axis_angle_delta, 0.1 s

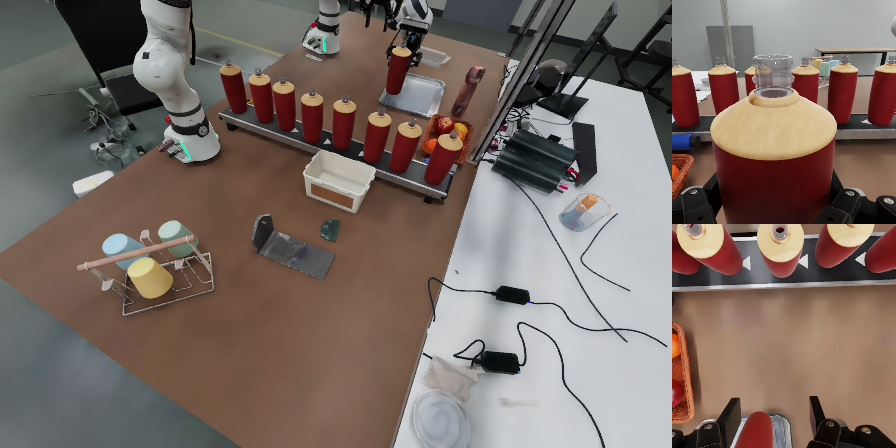R 485 -72 411, -1 0 -100, -100 -3 1, 60. L 542 125 221, 0 -97 -26, -100 0 0, 77. Camera 835 -1113 772, -22 55 -81, 89 45 6

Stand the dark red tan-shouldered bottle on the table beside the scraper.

right position: 0.0 0.0 0.0; gripper: 6.0
left position: -1.4 -4.1 2.6; rotation: -0.14 0.27 0.95 1.5; gripper: 3.7
